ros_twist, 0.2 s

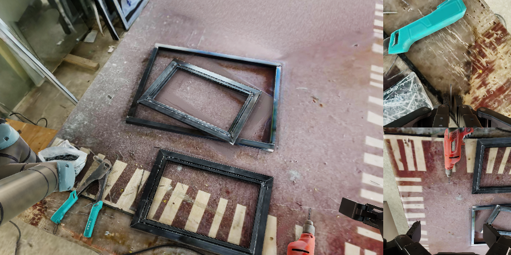R 379 -319 428, 48 1 -88, -2 100 0, 87. L 312 541 13, 0 1 -100, -75 66 0, 10. Camera 87 -64 1011, 51 19 -84, 34 -94 0

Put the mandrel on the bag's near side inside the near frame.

right_twist: {linear: {x: 0.000, y: 0.000, z: 0.000}, angular: {x: 0.00, y: 0.00, z: 0.00}}
right_gripper: {position: 0.087}
left_twist: {linear: {x: -0.001, y: -0.004, z: -0.002}, angular: {x: -0.02, y: 0.00, z: 0.02}}
left_gripper: {position: 0.000}
